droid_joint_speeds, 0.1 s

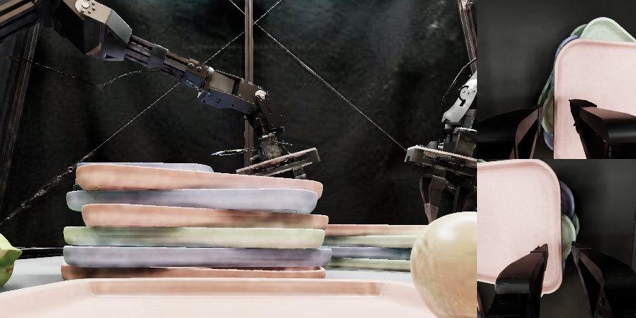R joints -58 -23 58 9 33 32, 213 -314 73, 25 27 -93, -10 -95 -31, 25. L joints 25 39 -27 2 59 -61, 259 -78 81, 15 -31 -94, -8 -95 30, 24. Camera -310 15 36, 97 1 26, 0 -100 1

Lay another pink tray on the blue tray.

[0.01, 0.10, 0.06, 0.05, -0.16, -0.04, 0.54, 0.00, 0.06, 0.00, -0.01, -0.07, 0.00, 0.53]
